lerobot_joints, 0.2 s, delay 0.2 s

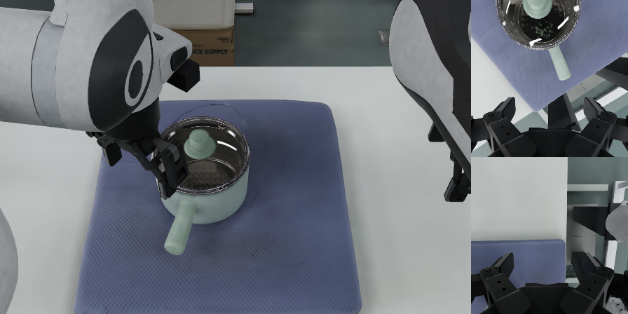R joints -1 -41 -1 -139 0 98 44, 333 -258 313, -1 0 -100, -100 1 1, 85. L joints 7 -37 -23 -141 -14 106 -18, 350 117 265, 0 0 -100, -57 -82 0, 85. Camera -89 -12 839, 63 1 -77, 1 -100 0
{"right_j1.pos": -0.7, "right_j2.pos": -40.9, "right_j3.pos": -0.7, "right_j4.pos": -139.1, "right_j5.pos": -0.4, "right_j6.pos": 97.6, "right_j7.pos": 44.2, "right_grip.pos": 100, "left_j1.pos": 6.9, "left_j2.pos": -36.7, "left_j3.pos": -22.9, "left_j4.pos": -140.8, "left_j5.pos": -13.9, "left_j6.pos": 105.9, "left_j7.pos": -18.2, "left_grip.pos": 100}

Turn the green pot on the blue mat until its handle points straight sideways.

{"right_j1.pos": -0.7, "right_j2.pos": -40.9, "right_j3.pos": -0.7, "right_j4.pos": -139.1, "right_j5.pos": -0.4, "right_j6.pos": 97.6, "right_j7.pos": 44.2, "right_grip.pos": 100, "left_j1.pos": 10.6, "left_j2.pos": -32.2, "left_j3.pos": -33.6, "left_j4.pos": -143.5, "left_j5.pos": -19.0, "left_j6.pos": 114.7, "left_j7.pos": -41.1, "left_grip.pos": 100}
